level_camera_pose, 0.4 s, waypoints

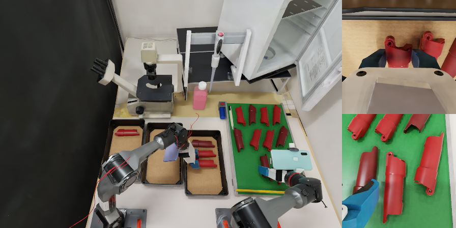R 420 930 310, 2 83 56, 100 1 -5, 45. L 106 959 361, 27 96 -1, 1 0 100, 36. Camera 1007, -2 83 56, 100 2 0
R605732327502583556600501495045 L527740340527596499501500600036

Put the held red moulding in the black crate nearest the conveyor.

R606737326504583556600500493046 L528745341530595500501500600029
